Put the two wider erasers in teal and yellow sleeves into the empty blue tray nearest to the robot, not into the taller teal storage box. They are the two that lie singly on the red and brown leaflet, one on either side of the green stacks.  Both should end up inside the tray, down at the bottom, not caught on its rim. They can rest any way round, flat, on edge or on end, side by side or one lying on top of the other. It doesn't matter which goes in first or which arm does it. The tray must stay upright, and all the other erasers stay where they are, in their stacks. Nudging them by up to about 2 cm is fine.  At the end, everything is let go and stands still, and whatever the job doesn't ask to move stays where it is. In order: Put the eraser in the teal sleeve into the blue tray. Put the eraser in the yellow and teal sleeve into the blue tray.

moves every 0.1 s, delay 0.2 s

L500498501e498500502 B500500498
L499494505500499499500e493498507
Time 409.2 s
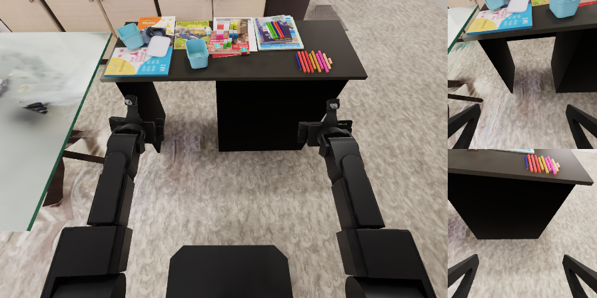C561 R577630346511554584599487495099e581605228 L436628347489553584599513504099e433605230

L501487510500498497500e487494513
L499478516501497497500e478490521
L499470520501496496500e473486528
L501471518498496495500e470482531
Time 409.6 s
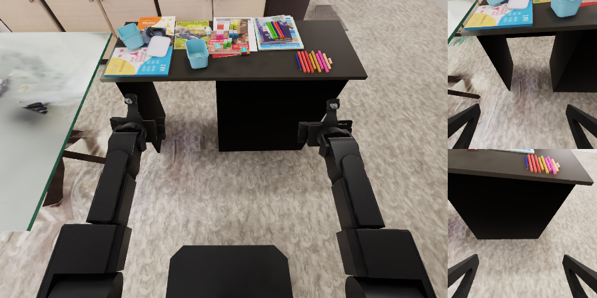C561 R577630346511554584599487495099e581605228 L436624350488555582599506510099e428602235

L503475514496496494500e468479532
L502480509494496494500e466475532
L500487502491496495500e466471530
L497494495487495495500e467469529
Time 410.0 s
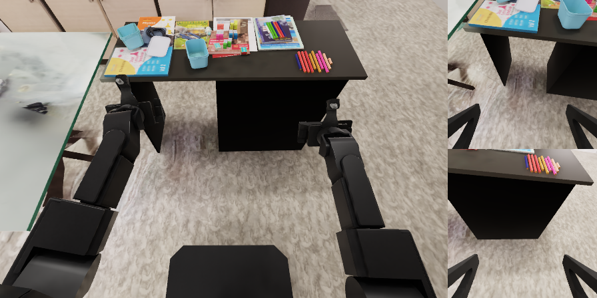C561 R577630346511554584599487495099e581605228 L437619353488563577598496519099e418595245

L494499489485494495500e468467527
L490501484484493497500e470466524
L487504478483493498500e473467520
L486505475484492498500e476469515
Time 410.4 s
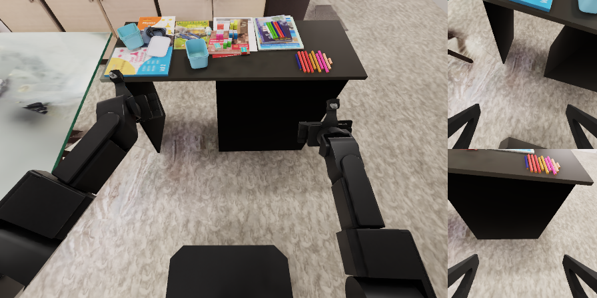C561 R577630346511554584599487495099e581605228 L435621347487581557594492532099e406583255

L484505474485492499500e480472512
L486503477488494500500e484477509
L488500483491495500500e488482506
L493498490494498500500e492488504
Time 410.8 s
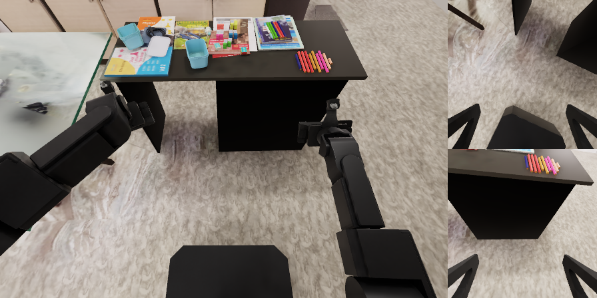C561 R577630346511554584599487495099e581605228 L428625335484593534588498547099e398573260

L497496498e496494503
L499497501
L499497501
L499497501
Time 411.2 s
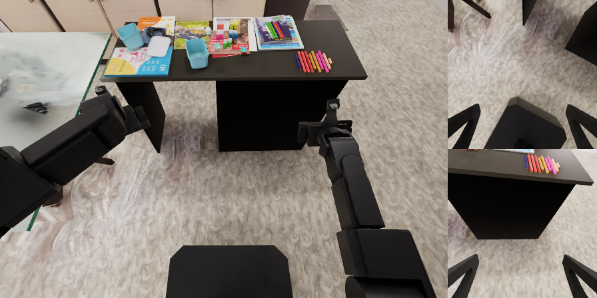C561 R577630346511554584599487495099e581605228 L427625333484594530588500548099e396570261

L499497501
L499497501
L499497501
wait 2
B505501497
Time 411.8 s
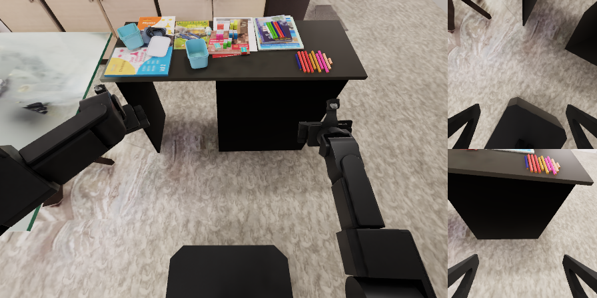C561 R577630346511554584599487495099e581605229 L427624334484594530588500547099e396570262

B510501494
B514501492
B518502491
B519502490
B520502490
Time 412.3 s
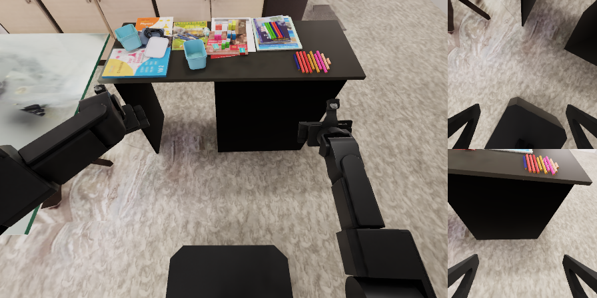C561 R578630347511554584599487495099e581605229 L428624335484594530588500547099e396570263

B520502491
B520502491
B520502491
B520502491
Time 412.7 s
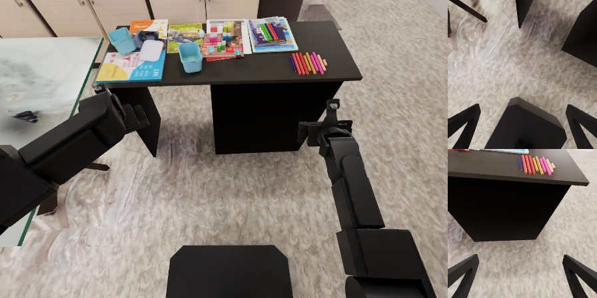C560 R576635348512554583599487494099e578610230 L426629337484594530589500546099e393574265

B520502490
B520502490
B520503490
B520503490
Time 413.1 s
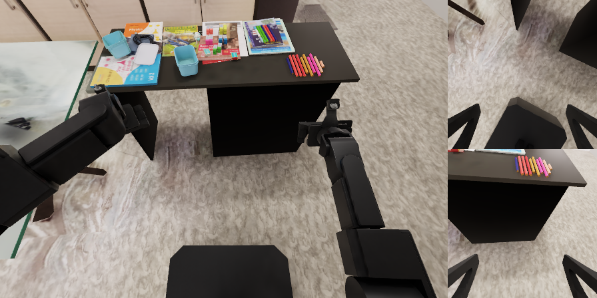C560 R579632350511554584599487495099e582607232 L429626338484594530588500547099e397571266

B520503491
B520502491
B520502491
B520502490
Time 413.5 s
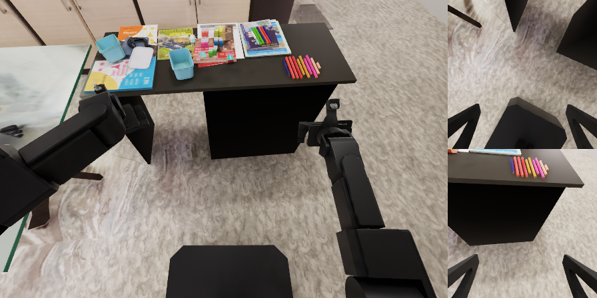C560 R574627350511554584599487495099e577602232 L424621338484594530588500547099e392567266

B520502490
B519502490
B519502490
B519502491
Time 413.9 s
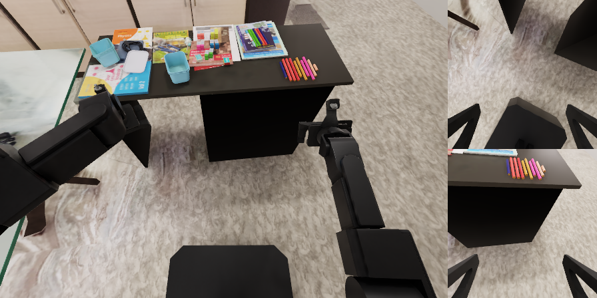C560 R573634347511554584599487495099e576609229 L423628335484594530588500547099e391573262

B520502491
B520502491
B520502490
B520502490
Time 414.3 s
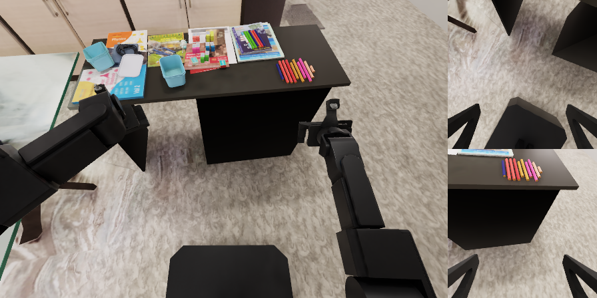C560 R576629350511554584599487495099e580604232 L427623338484594530588500547099e395568265

B520502490
B520502490
B520501491
B520501491
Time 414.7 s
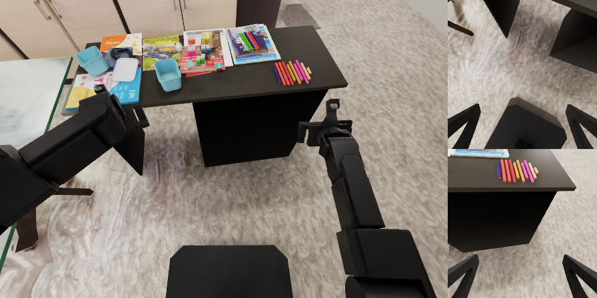C560 R578630350512554583599487494099e581605232 L428624339484594530589500547099e396570267

B520501491
B520501491
B520501490
B520501490
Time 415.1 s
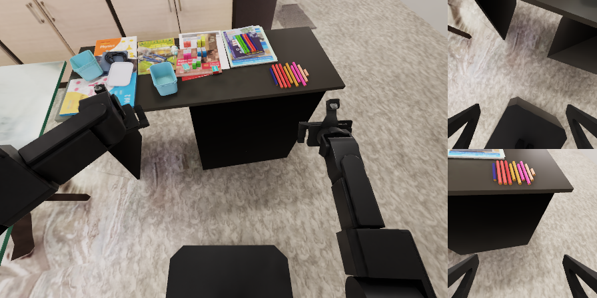C560 R575630349511554584599487495099e579605231 L425624336484594530588500547099e393570264

B520501490
B520501491
B520501491
B520501490
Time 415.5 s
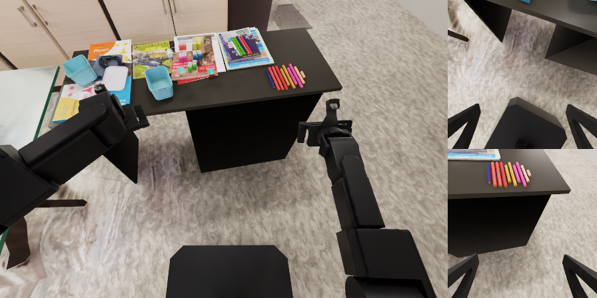C560 R578632351511554584599487495099e581607233 L428625339484594530588500547099e396571267

B520501490
B520501490
B520500490
B520500491
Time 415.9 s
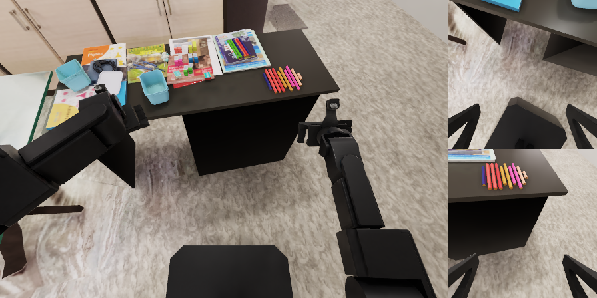C560 R578630348512554583599487494099e580605230 L428624337484594530589500546099e396569265

B520500491
B520501491
B520501491
B520501490
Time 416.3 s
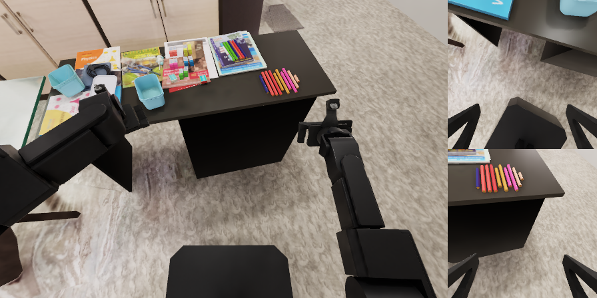C560 R577630353511554584599487495099e580605235 L427624340484594530588500547099e395570268

B520501490
B520501490
B520501490
B520501491
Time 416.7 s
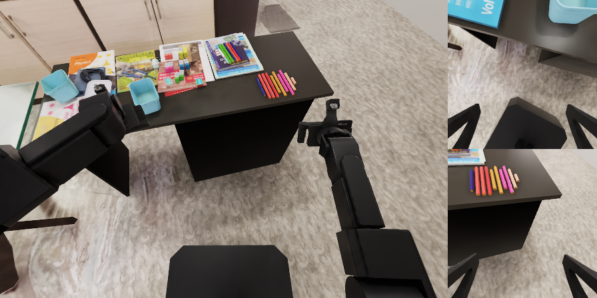C560 R576628349512554583599487494099e578603231 L426622339484594530589500546099e393567267

B520501491
B520501491
B520501491
B520501490
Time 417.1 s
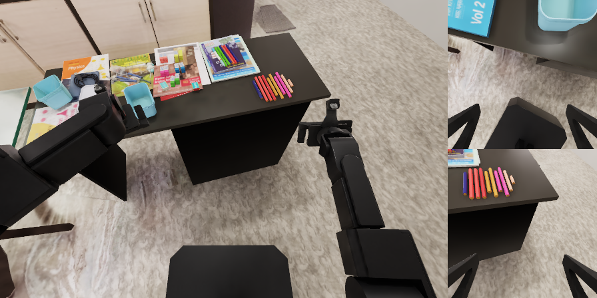C560 R576629350511554584599487495099e579604232 L427623338484594530588500547099e394569266

B520501490
B520501490
B520501491
B520501491
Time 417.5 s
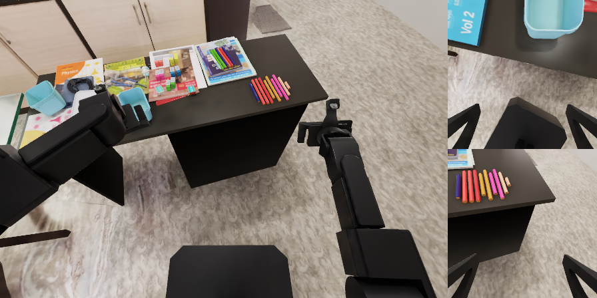C560 R578634352511554584599487495099e581609234 L428628340484594530588500547099e396573267

B520501491
B520500490
B520500490
B520500490
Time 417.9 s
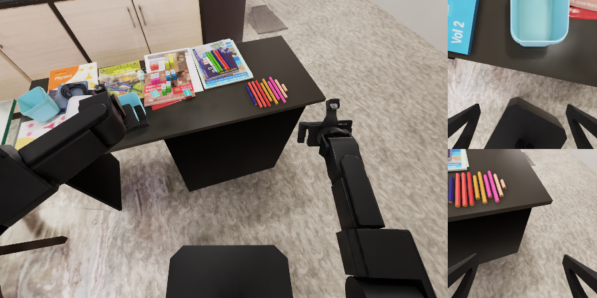C560 R577631350511554584599487496099e581607232 L427625337484594530588500548099e396571265

B520501490
B520501491
B520501491
B520501491
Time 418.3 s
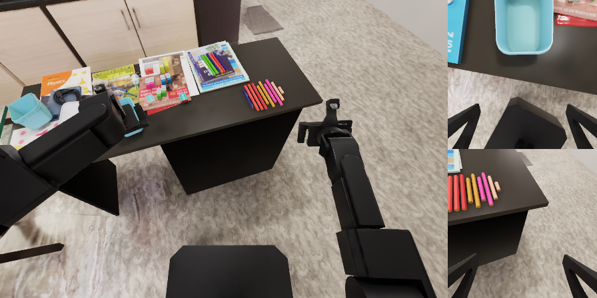C561 R576632349512554583599487494099e578608231 L426626338484594530589500546099e393572266

B520501490
B520501490
B520501490
B520501491
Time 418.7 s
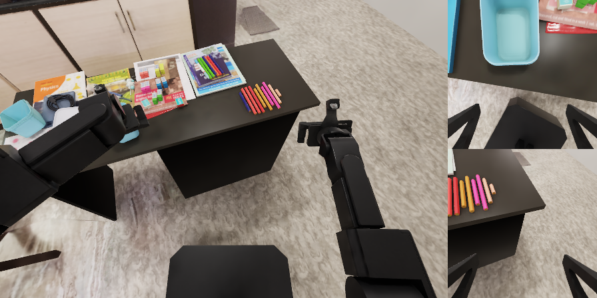C560 R575635349512554583599487494099e577610231 L425629338484594530589500546099e392574266

B520501491
B520501490
B520501490
B520501490
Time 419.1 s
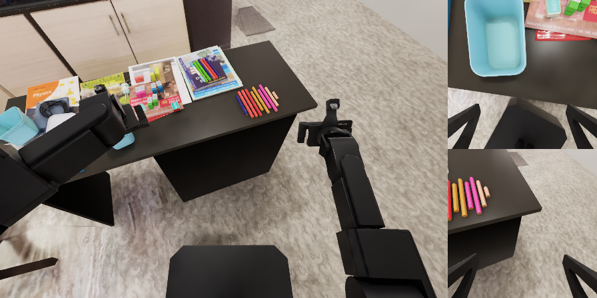C560 R574635349511554584599487495099e577610232 L424629337484594530588500547099e392574265

B520501491
B520501491
B520501491
B520501490
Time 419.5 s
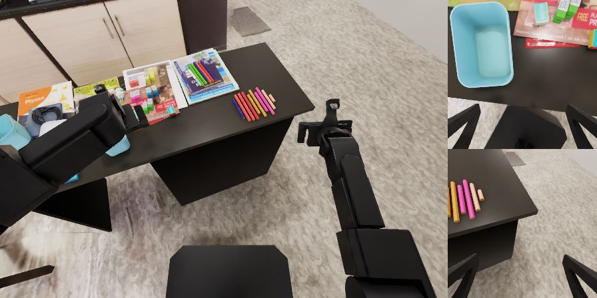C560 R583629353509554584599487497099e589604235 L433623338483594530587500549099e403568265

B520501490
B520501490
B520501490
B520501491
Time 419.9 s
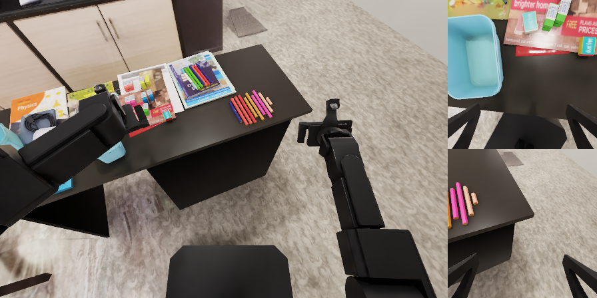C560 R577632351512554583599487494099e579607233 L427626340484594530589500546099e395571268

B520501491
B520501491
B520501490
B520501490
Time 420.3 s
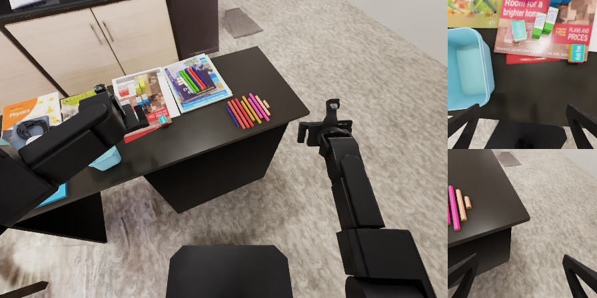C560 R577631351511554584599487495099e580606233 L427625339484594530588500547099e395570267

B520501490
B520501490
B520501491
B520501491
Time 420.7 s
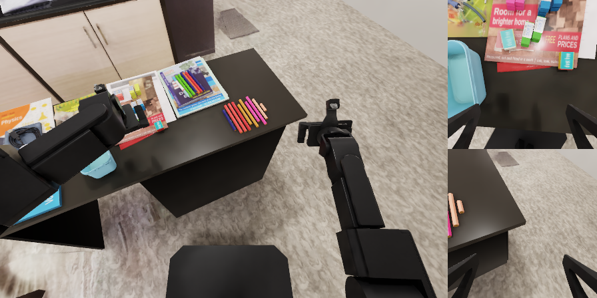C560 R579630350511554584599487495099e582605232 L429624338484594530588500547099e397569266

B520501491
B521501491
B521501490
B521501490
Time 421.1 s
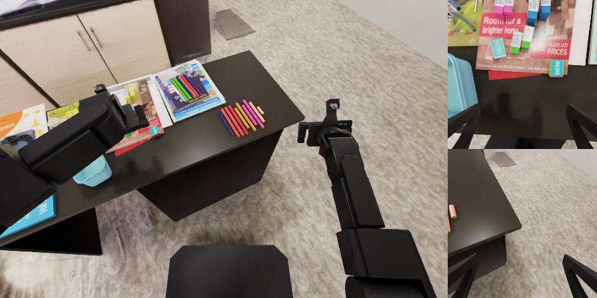C560 R574628350512554583599487494099e575603232 L424622339484594530589500546099e391568268

B520501490
B520501490
B520501491
B520501491
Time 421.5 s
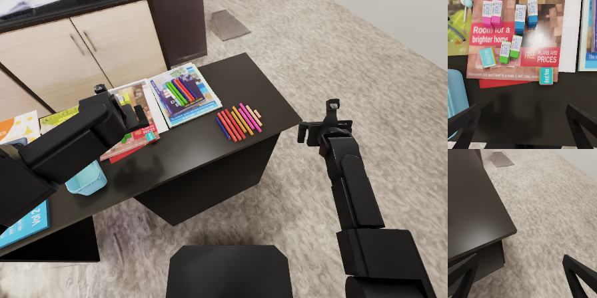C560 R574631352512554583599487494099e577606234 L425625341484594530589500546099e392570269

B520501491
B520501490
B515501493
B510500496
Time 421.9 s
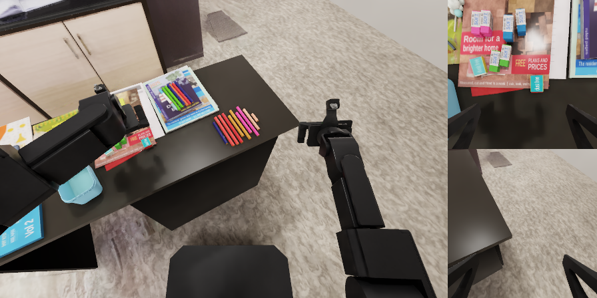C560 R577632355511554584599487495099e580608237 L427626343484594530588500547099e395572271

B506500498
hold
hold
hold
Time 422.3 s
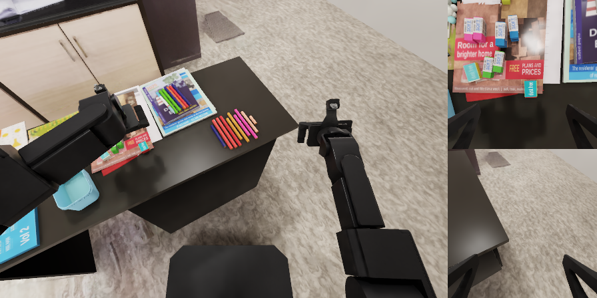C560 R573633347511554584599487495099e577608229 L424627335484594530588500547099e392573263

hold
L505515503497498498460
L511527505494497497460
L512533506493495496466
L507528505496497498487
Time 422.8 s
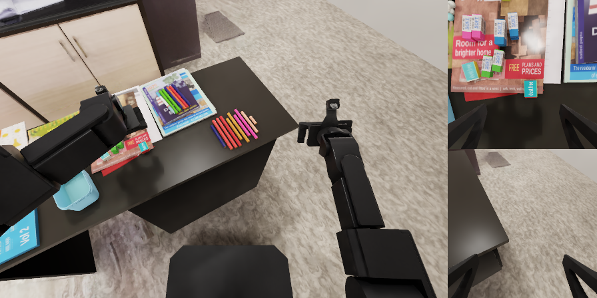C560 R573633347511554584599487495099e577608229 L425632335485595526587500549064e394574264

L497521504
L494519500
L497519497
L500518495
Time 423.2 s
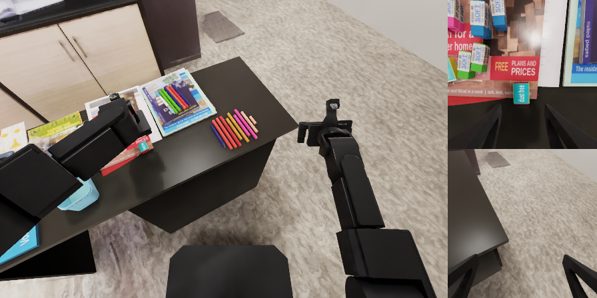C560 R573633347511554584599487495099e577608229 L427639338486596524587500550049e399578265

L500515496
L499513497
L499513497
L500514497
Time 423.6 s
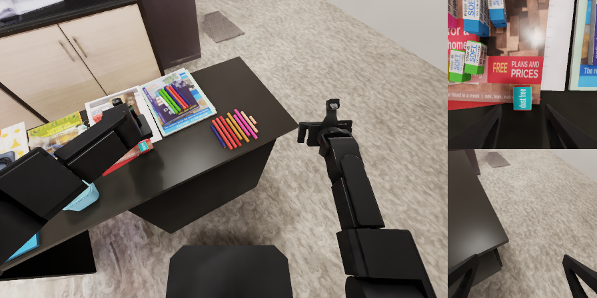C560 R573633347511554584599487495099e577608229 L427644337486596524587500550049e400580265

L501514496
L500511496
L499507496
L500505497
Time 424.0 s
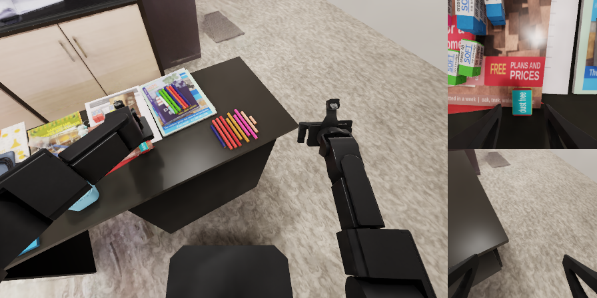C560 R573633347511554584599487495099e577608229 L427646337486596524587501550049e401581264

L500505497
L500505497
L500505497
L500504498
L500503499
hold
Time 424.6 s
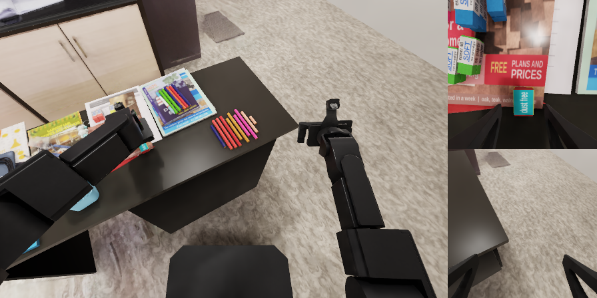C560 R573633347511554584599487495099e577608229 L427647337486596523586501551049e402582264

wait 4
L500504500
L500507500
L499510499
L499511500
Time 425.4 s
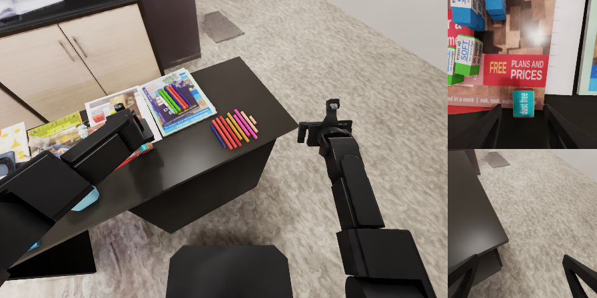C560 R573633347511554584599487495099e577608229 L427649337486596523586500551049e402582264

L498510500
L499509499
L499507499
L499505499
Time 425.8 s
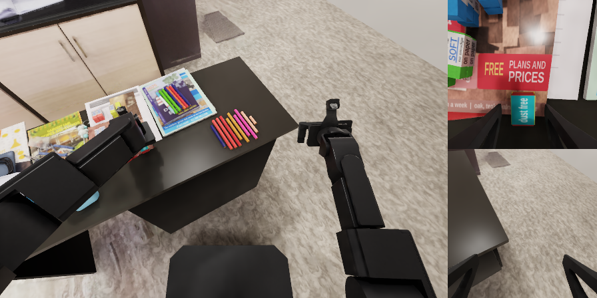C560 R573633347511554584599487495099e577608229 L427653337486596523586500551049e404584264

L499502500500501500463
L499501500500501500463
L498500500500500500477
L498500499500500500488
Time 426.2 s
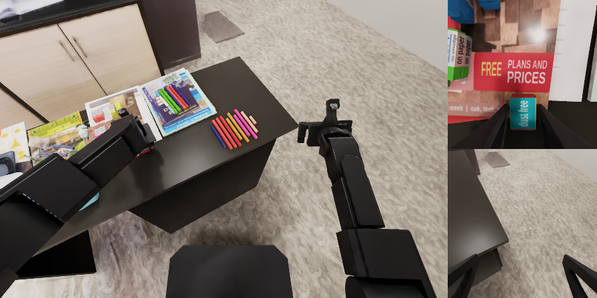C560 R573633347511554584599487495099e577608229 L427654337487596523587500550025e404584263

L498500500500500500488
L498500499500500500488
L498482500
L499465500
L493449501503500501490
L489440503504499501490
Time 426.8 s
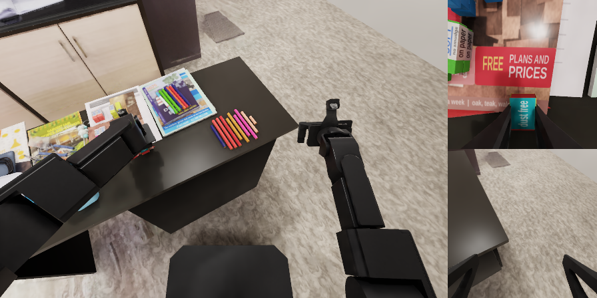C560 R573633347511554584599487495099e577608229 L427648333488598518585501552025e400581263

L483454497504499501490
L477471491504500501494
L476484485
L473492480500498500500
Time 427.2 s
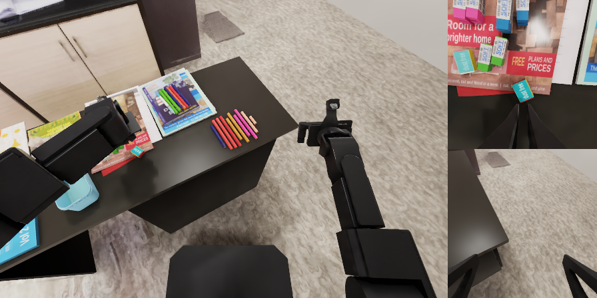C560 R573633347511554584599487495099e577608229 L420634332486597521584500555011e393575261

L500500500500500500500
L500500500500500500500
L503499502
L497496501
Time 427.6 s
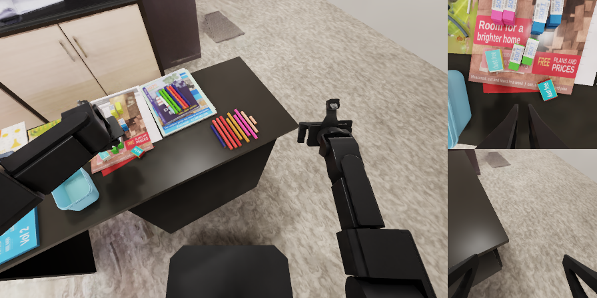C560 R573633347511554584599487495099e577608229 L415634327486597519582501557011e388573256

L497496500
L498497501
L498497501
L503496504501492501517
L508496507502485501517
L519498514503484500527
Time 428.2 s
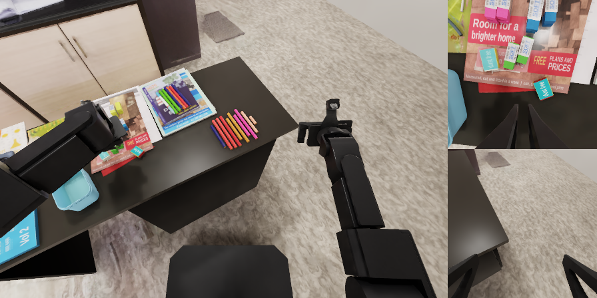C560 R573633347511554584599487495099e577608229 L413634326483597517576502564023e391575259

L524498516503484499519
L518502516502484500514
L513505515502484501506
L509513511501490500500
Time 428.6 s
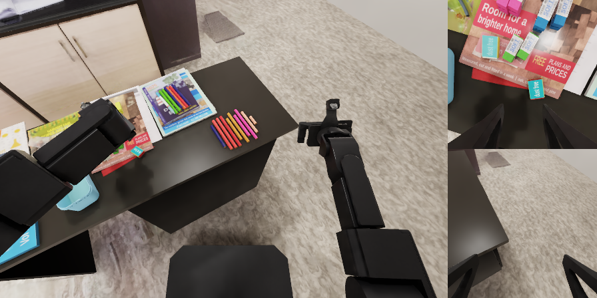C560 R573633347511554584599487495099e577608229 L420634329480597515562501579047e398579263

L507517508
L500518503e517518493
L500519498e516518491
L507519495498499498500
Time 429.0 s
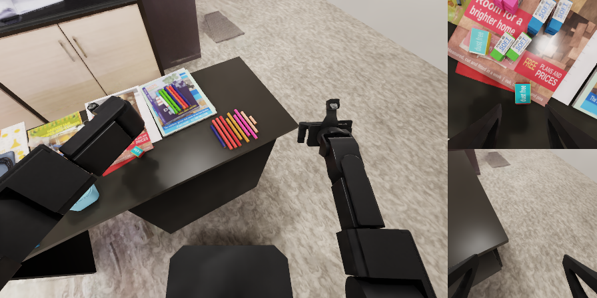C560 R573633347511554584599487495099e577608229 L420638333476596517555499584049e405584264

L505513498
L502510500
L502510501
L504511500
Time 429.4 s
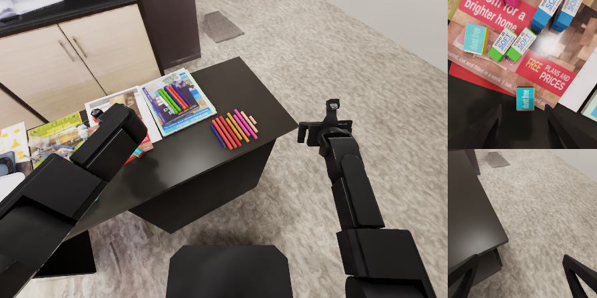C560 R573633347511554584599487495099e577608229 L421643332477596516554499584049e409588262

L504511499
L504508498e511509497
L504505498e509507498
L507505499
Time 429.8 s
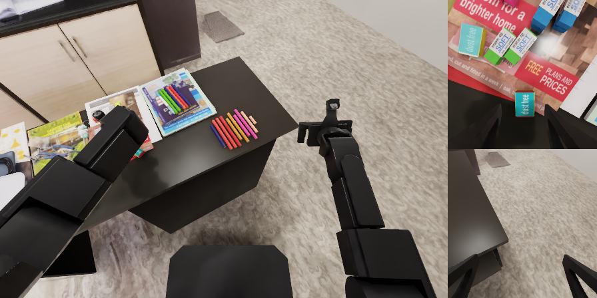C560 R573633347511554584599487495099e577608229 L420645333476596516554500584049e410590261

L505504500
L504503500
L505503500
L504502501
